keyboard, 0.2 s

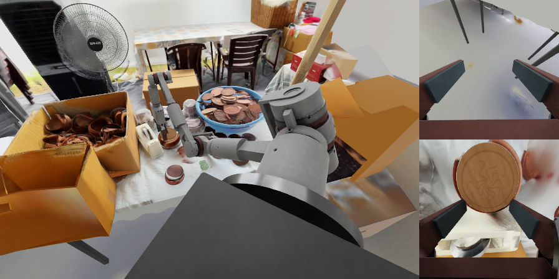R -250 665 713, -2 100 0, 51 1 -86, 74. L -713 809 -109, -65 66 37, 48 -2 88, 78. Base. Head -60 44. Camera 727, 0 70 72, 100 0 0

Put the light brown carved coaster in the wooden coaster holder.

R> a1 f4 s1 k2 j2 x14
